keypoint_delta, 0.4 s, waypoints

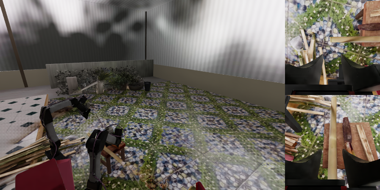R -329 804 1009, -73 30 62, 65 1 76, 53. L -600 675 1241, 31 84 45, 72 10 -69, 45. Camera 1171, 0 33 95, 100 0 0

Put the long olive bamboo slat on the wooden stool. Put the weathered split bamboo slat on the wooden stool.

R517467488496498496503500503 L500499499504501497498500504
